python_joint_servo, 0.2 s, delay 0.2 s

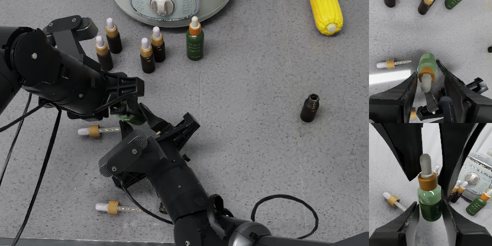R joints 51 114 -62 38 -45 -46, 390 83 66, 86 47 -18, 50 -75 43, 31. L joints -21 99 -90 -17 61 -16, 380 104 116, 30 -34 -89, -8 -94 34, 37. Camera 11 -15 690, 51 4 -86, 3 -100 -2
right.servo_j([0.891, 1.998, -1.085, 0.655, -0.783, -0.811])
right.gripper.move(0.031)
left.servo_j([-0.363, 1.729, -1.568, -0.298, 1.069, -0.273])
left.gripper.move(0.037)

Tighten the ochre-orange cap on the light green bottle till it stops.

right.servo_j([0.759, 2.031, -1.182, 0.644, -0.653, -0.629])
right.gripper.move(0.021)
left.servo_j([-0.304, 1.643, -1.584, -0.318, 1.137, -0.393])
left.gripper.move(0.031)
